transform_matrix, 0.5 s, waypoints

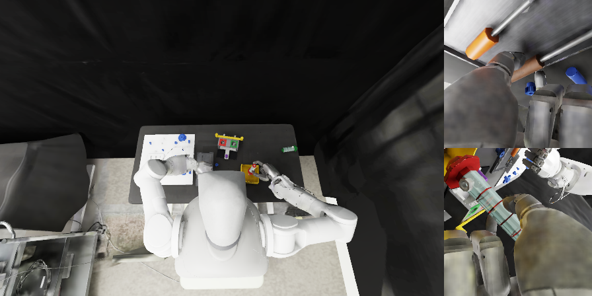R 354 -197 148, 21 80 -56, -96 27 3, 21, tips -39 -81 196, -38 -109 196, -19 -77 100, 0 -79 94, 19 -84 81. L 336 85 19, -6 -19 -98, 3 -98 19, 25, tips -42 81 195, -40 113 196, -17 76 101, 2 78 95, 22 81 85. Camera 48 -4 1268, 37 0 -93, -1 -100 -1
right matrix: -0.173 -0.963 0.206 0.354 -0.537 0.267 0.800 -0.197 -0.826 0.028 -0.563 0.148; gripper: 0.021; thumb: -0.039 -0.081 0.196; index: -0.038 -0.109 0.196; middle: -0.019 -0.077 0.100; ring: 0.000 -0.079 0.094; little: 0.019 -0.084 0.081
left matrix: 0.998 0.030 -0.061 0.336 0.018 -0.981 -0.195 0.085 -0.066 0.193 -0.979 0.019; gripper: 0.025; thumb: -0.042 0.081 0.195; index: -0.040 0.113 0.196; middle: -0.017 0.076 0.101; ring: 0.002 0.078 0.095; little: 0.022 0.081 0.085

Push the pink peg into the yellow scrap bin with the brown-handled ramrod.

right matrix: -0.174 -0.963 0.205 0.354 -0.537 0.267 0.800 -0.197 -0.825 0.029 -0.564 0.148; gripper: 0.000
left matrix: 0.998 0.030 -0.061 0.336 0.018 -0.981 -0.195 0.085 -0.065 0.194 -0.979 0.041; gripper: 0.028; index: -0.040 0.112 0.196
